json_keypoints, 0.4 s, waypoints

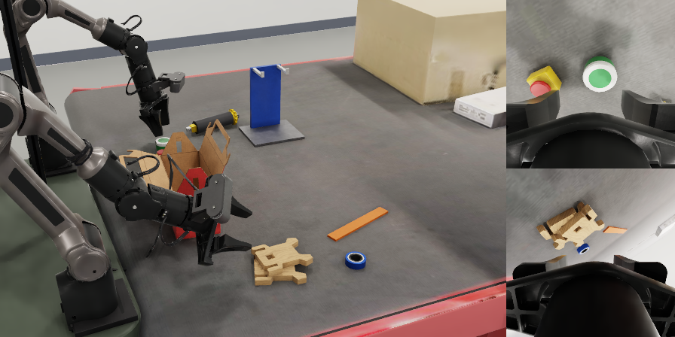R 276 -316 98, 85 -1 -53, 35 77 54, 59. L 282 258 73, 21 -15 -97, 49 87 -2, 69. Camera -63 -1136 692, 35 81 -47, 92 -40 0
{"right": {"points": [173.9, -314.8, 162.1, 261.7, -347.0, 77.1, 289.4, -285.9, 119.6]}, "left": {"points": [256.6, 275.4, 188.7, 304.2, 296.5, 71.8, 260.6, 219.2, 73.8]}}

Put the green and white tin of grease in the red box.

{"right": {"points": [173.9, -314.8, 162.2, 261.6, -347.2, 77.0, 289.4, -285.8, 119.7]}, "left": {"points": [261.2, 279.2, 179.7, 307.8, 303.6, 63.3, 264.1, 227.5, 62.9]}}
